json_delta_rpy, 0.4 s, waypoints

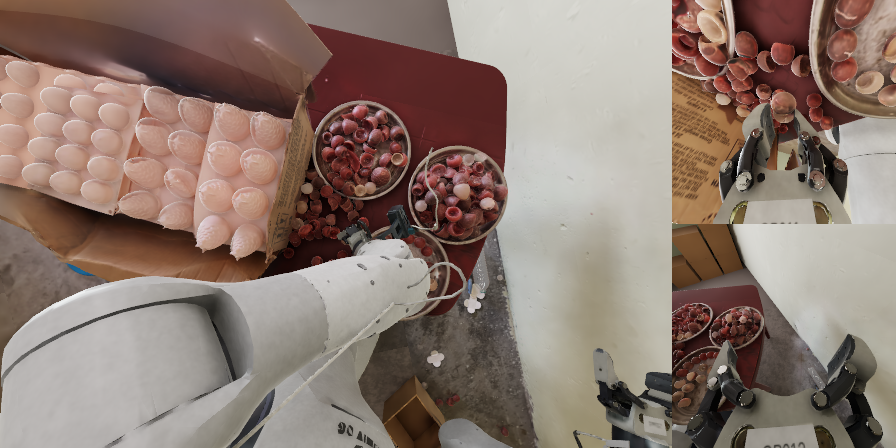R 456 -350 297, 92 25 -29, 25 -97 -2, 126. L 359 138 88, 2 26 -97, -51 -83 -23, 26. Camera 389 200 704, -3 -2 -100, 53 -85 0

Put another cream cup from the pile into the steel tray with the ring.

{"left": {"position": {"x": -27.9, "y": -98.1, "z": -2.4}, "rotation": {"roll": -5.5, "pitch": -2.6, "yaw": -27.3}, "grip": 0.17}}
